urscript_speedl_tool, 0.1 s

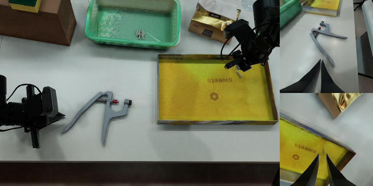R 304 798 425, -4 100 8, 89 0 46, 18. L -198 816 274, 75 64 17, 21 1 -98, 0. Camera 850, 2 92 39, 100 -2 0

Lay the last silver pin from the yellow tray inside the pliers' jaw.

speedl(in_tool([0.002, -0.003, 0.083, -0.05, -0.05, 0.00]), a=5) # right
rq_move(220) # right
speedl(in_tool([0.000, 0.000, 0.000, 0.00, 0.00, 0.00]), a=5) # left
rq_move(255) # left
